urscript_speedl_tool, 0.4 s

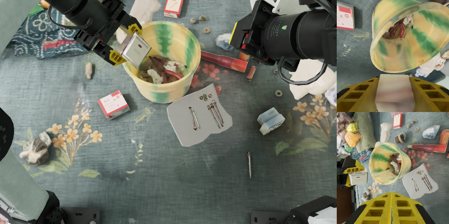R 104 408 287, -43 75 50, 83 54 -10, 0. L -93 497 335, 52 85 -9, 61 -29 74, 38. Camera 690, -3 93 37, 100 3 0

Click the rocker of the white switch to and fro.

speedl(in_tool([-0.021, -0.042, 0.042, 0.14, 0.00, 0.11]), a=5) # right
rq_move(255) # right
speedl(in_tool([-0.057, 0.057, 0.063, -0.08, -0.30, -0.15]), a=5) # left
rq_move(193) # left
